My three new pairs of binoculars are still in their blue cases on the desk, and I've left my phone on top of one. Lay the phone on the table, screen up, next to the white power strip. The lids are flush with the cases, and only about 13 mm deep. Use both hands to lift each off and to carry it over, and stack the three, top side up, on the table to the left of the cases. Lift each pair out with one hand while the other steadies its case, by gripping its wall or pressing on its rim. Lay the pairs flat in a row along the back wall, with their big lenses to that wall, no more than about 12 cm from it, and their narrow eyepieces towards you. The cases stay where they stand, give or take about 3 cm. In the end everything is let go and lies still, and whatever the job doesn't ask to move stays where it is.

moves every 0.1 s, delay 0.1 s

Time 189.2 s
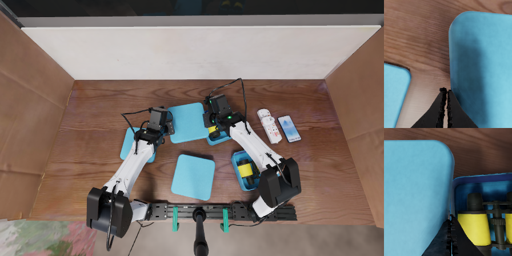C568 R516688342468582548593517533000 L467688330509581558597480513000

R432482466497497512500 L490495483502517491500
R433481468498498512500 L491495484502518491500
R433481471498498512500 L492496483502518491500
R432486473498498511500 L492500482501517491500
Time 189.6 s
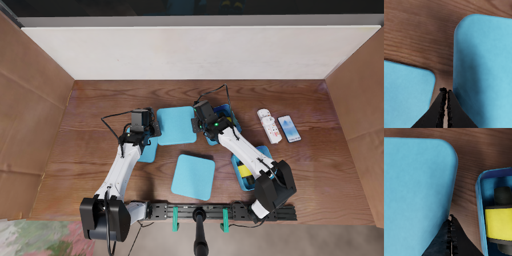C568 R503687336468581549594519530000 L453687329510581558598481509000

R434492474497498510500 L493503481501517491500
R437499474496497510500 L495507481500516491500
R438502475496497510500 L496510481500516490500
R439506476496496510500 L496515481500515490500
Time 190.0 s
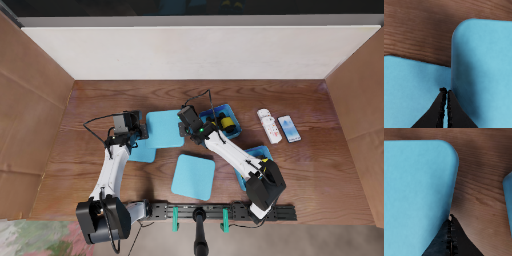C568 R489689331468582548594521528000 L439689326511581557598483506000

R439508478497496510500 L496521481499514489500
R452500482498496509500 L509518485499513489500
R452500482498495509500 L509520486499512488500
R448500483499495510500 L505521486500511488500
